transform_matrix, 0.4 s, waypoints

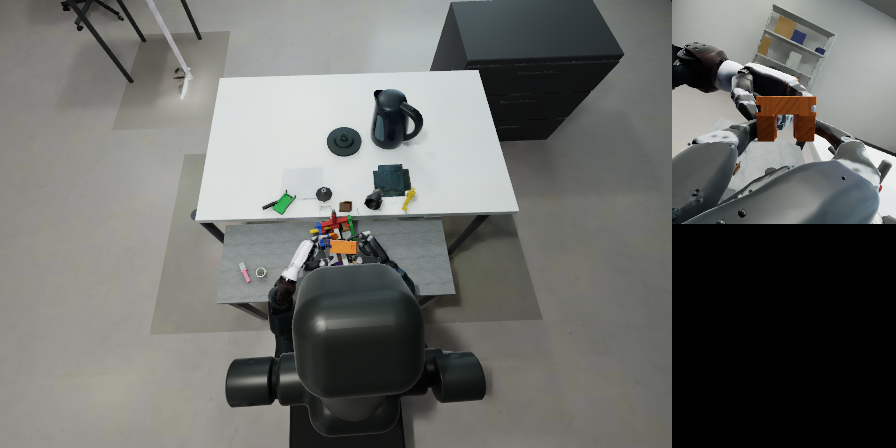R 373 -12 134, 0 99 13, 92 -5 39, 38, tips -2 95 168, -4 155 182, -10 98 117, -31 99 119, -48 100 120. L 372 50 125, 14 -95 -28, 93 3 37, 56, tips -7 104 160, -6 181 167, 8 110 110, 33 113 109, 41 114 111. Camera 40 24 1092, 40 1 -92, -2 -100 -2
right matrix: -0.394 0.919 -0.001 0.373 -0.117 -0.049 0.992 -0.012 0.912 0.391 0.127 0.134; gripper: 0.038; thumb: -0.002 0.095 0.168; index: -0.004 0.155 0.182; middle: -0.010 0.098 0.117; ring: -0.031 0.099 0.119; little: -0.048 0.100 0.120
left matrix: 0.345 0.928 0.143 0.372 0.310 0.031 -0.950 0.050 -0.886 0.372 -0.277 0.125; gripper: 0.056; thumb: -0.007 0.104 0.160; index: -0.006 0.181 0.167; middle: 0.008 0.110 0.110; ring: 0.033 0.113 0.109; little: 0.041 0.114 0.111

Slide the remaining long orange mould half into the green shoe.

right matrix: -0.393 0.920 -0.007 0.371 -0.118 -0.043 0.992 -0.010 0.912 0.390 0.126 0.133; gripper: 0.000
left matrix: 0.343 0.929 0.141 0.368 0.307 0.031 -0.951 0.067 -0.888 0.370 -0.275 0.130; gripper: 0.062; thumb: -0.007 0.104 0.159; index: -0.006 0.180 0.167
